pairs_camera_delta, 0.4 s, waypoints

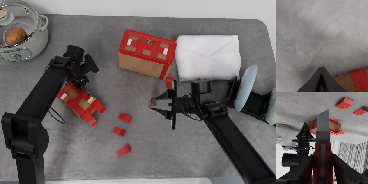R 57 45 753, -88 0 48, -6 99 -13, 28. L -242 -44 901, 0 17 99, 52 84 -15, 0. Camera 880, 5 -32 -95

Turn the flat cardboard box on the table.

R: position x=+0 y=+0 z=+0 rotation rx=+0.1 ry=+0.1 rz=+0.0 grip=-28 | L: position x=-52 y=+22 z=-9 rotation rx=-0.5 ry=-1.8 rz=+0.4
